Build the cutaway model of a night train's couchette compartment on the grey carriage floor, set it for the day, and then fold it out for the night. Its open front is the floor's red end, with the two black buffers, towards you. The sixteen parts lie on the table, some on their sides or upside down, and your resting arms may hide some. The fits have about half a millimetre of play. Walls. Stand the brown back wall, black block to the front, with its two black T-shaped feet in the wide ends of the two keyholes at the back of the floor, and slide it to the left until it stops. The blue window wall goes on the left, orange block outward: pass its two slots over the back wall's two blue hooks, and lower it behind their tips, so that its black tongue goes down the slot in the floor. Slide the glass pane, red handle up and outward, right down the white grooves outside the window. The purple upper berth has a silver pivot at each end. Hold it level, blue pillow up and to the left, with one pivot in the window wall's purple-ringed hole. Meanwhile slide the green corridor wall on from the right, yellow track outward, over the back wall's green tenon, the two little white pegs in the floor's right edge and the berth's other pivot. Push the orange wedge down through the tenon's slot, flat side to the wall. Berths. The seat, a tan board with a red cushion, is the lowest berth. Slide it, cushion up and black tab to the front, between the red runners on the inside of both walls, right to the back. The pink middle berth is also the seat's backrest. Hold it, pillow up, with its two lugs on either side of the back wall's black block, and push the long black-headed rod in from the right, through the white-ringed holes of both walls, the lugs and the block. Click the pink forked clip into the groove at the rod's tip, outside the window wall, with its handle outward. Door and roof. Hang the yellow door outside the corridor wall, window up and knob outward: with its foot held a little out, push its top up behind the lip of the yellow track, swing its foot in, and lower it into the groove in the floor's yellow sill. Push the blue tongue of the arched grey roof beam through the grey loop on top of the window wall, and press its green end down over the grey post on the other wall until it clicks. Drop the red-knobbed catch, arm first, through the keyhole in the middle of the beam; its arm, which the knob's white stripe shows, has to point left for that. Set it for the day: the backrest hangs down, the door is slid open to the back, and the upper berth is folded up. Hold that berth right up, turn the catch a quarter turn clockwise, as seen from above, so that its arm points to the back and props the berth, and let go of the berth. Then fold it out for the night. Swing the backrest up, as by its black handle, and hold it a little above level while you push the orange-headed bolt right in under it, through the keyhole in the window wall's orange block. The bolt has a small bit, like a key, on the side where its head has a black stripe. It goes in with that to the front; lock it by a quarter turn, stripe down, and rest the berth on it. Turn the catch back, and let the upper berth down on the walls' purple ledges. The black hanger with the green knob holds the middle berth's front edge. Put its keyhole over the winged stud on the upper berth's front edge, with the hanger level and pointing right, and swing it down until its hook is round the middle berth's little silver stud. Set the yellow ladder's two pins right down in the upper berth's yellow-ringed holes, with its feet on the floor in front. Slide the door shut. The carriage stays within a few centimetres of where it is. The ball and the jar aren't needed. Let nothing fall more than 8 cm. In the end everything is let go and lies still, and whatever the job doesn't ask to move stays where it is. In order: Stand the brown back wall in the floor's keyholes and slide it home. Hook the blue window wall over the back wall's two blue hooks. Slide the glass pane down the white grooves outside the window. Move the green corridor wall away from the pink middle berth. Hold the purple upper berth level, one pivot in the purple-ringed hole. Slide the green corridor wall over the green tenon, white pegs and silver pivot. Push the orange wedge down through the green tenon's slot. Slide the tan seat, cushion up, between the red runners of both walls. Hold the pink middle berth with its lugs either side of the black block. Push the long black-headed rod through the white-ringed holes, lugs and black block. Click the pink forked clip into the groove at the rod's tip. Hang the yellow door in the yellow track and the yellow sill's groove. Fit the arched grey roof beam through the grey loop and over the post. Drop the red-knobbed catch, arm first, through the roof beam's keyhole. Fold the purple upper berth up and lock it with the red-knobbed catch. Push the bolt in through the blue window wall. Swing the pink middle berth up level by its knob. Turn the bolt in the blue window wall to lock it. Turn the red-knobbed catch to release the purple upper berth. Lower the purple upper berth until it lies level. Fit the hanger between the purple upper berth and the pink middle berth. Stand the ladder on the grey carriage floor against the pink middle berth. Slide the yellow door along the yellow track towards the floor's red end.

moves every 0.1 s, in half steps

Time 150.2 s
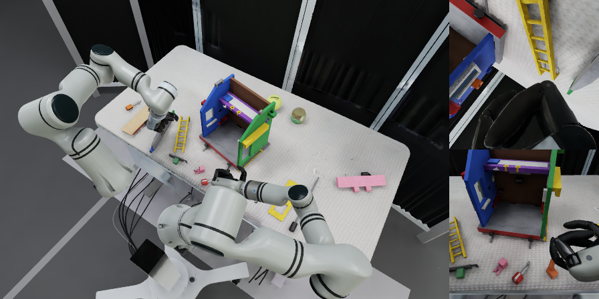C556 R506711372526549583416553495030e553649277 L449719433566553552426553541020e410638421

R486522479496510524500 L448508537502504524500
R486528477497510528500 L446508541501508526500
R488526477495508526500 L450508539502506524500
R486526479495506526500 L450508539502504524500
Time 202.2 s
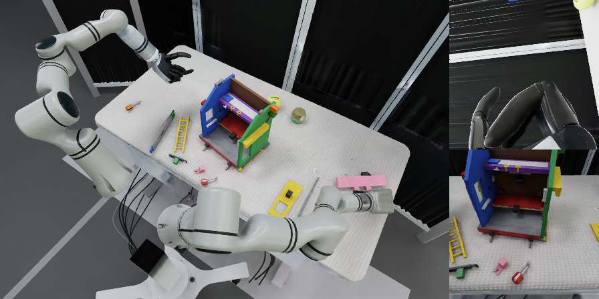C556 R626736364495564577600500506075e552658299 L466683472589493544501599514069e379631418

R497510514
R499506510
R499506510
R497510514
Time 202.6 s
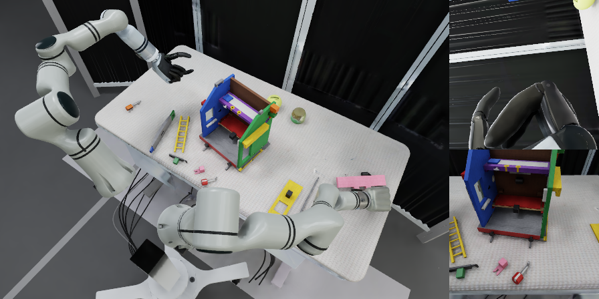C556 R626737367496564577600500506076e550660302 L466683472589493544501599514069e379631418

R499510512
R499508512
R497508512
R497506508
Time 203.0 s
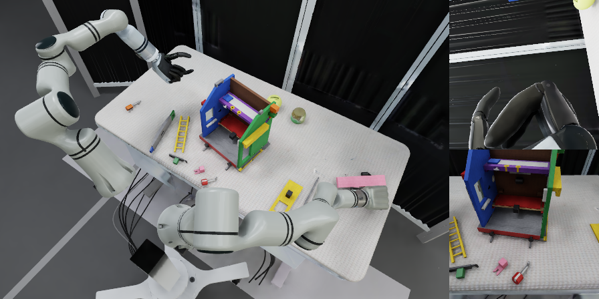C556 R625739368495564577600500506076e549661305 L466683472589493544501599514069e379631418

R498502504
hold
R500500500500500500460
R500500500500500500460
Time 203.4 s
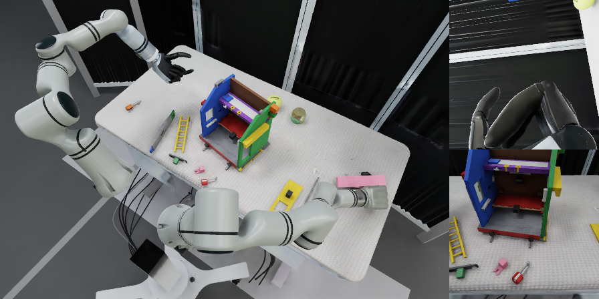C556 R625739369495564577600500506063e549661305 L466683472589493544501599514069e379631418

R500500500500500500460
R500500500500500500460
R500500500500500500460
hold
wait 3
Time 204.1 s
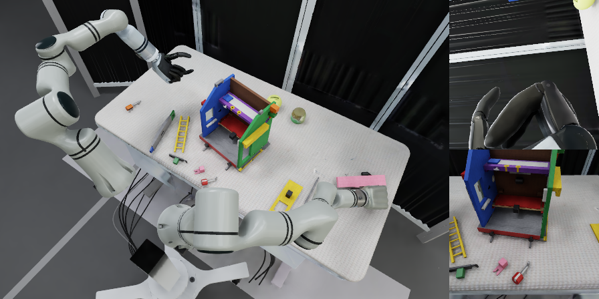C556 R625739369495564577600500506063e549661305 L466683472589493544501599514069e379631418

R500490500 L507496487494496501460
R500480500 L515492471488494501460
R499464494502500498490 L525486450484496502482
R495456491502500496490 L528482441480492502500
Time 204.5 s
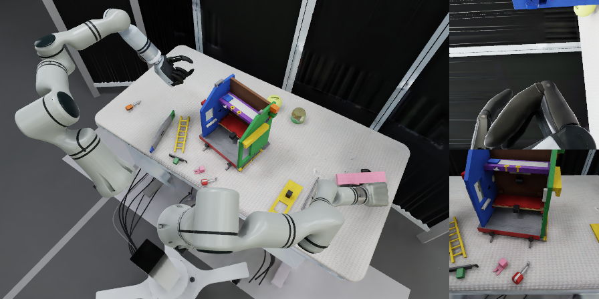C556 R624734370494563578600500507063e551658301 L469682465586499550500600503031e379629419

R495460491502498496490 L528482444482494502500
R479458492507494495490 L526484444480494502500
R463454492511490491490 L528482441478492502500
R459452492511488489490 L533480435478492502500
